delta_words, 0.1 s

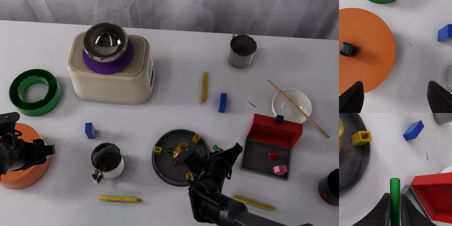R 129 879 303, 27 68 68, 63 -66 41, 11. L -337 794 280, -7 92 40, 99 0 17, 67. Camera 981, 0 90 44, 100 0 0

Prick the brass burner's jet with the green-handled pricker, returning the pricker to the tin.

R right 25 down 8 near 3 tipnear 4 cw 8 tipleft 9 close 10 L right 0 open 1
